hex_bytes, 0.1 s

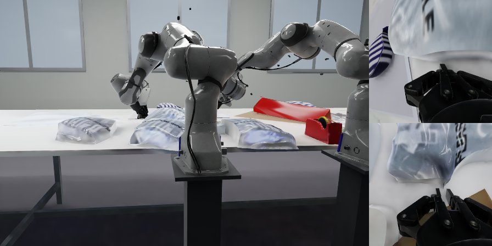R 100 295 1602, -56 82 14, 23 -1 97, 22. L -221 301 1694, 46 75 47, -14 58 -80, 0. Camera 323, 0 19 98, 100 0 0

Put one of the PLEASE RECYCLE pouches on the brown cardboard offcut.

872803851800800800C0D83880D817800800800FFF
